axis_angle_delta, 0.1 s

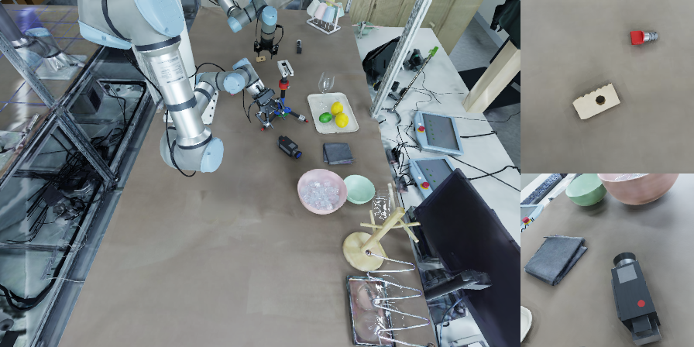R 472 -210 103, 57 -38 -73, -78 -54 -33, 65. L 383 376 86, -8 34 -94, 99 -6 -11, 74. Camera 439 -1150 1009, -3 58 -82, 100 6 0

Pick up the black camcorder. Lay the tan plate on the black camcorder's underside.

right position: 0.3 -2.3 -2.7; rotation: -0.96 0.15 0.23 25.2; gripper: 6.5
left position: -1.2 4.1 -2.3; rotation: 0.51 -0.15 0.85 26.1
